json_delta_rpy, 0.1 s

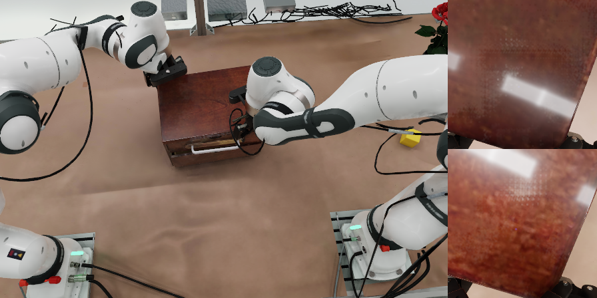R 331 -154 163, 0 1 -100, 36 -93 -1, 88. L 573 132 164, 1 -3 -100, -36 93 -3, 88. Camera -146 -16 1102, 42 -3 -91, -9 -100 -1

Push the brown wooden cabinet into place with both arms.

{"right": {"position": {"x": -0.8, "y": -1.6, "z": -1.1}, "rotation": {"roll": -0.2, "pitch": 0.0, "yaw": -0.4}}, "left": {"position": {"x": 0.7, "y": -1.0, "z": 0.5}, "rotation": {"roll": 0.1, "pitch": 0.0, "yaw": -0.5}}}
